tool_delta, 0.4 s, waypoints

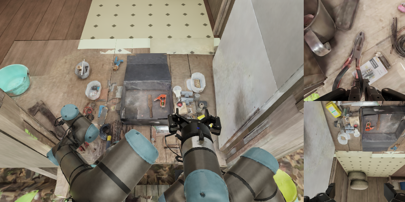R 124 520 291, 10 50 86, -100 5 8, 87. L -423 1017 406, -15 99 2, 52 6 85, 10. Camera 1086, -1 84 54, 100 1 0

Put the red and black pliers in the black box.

L487544410499500507490
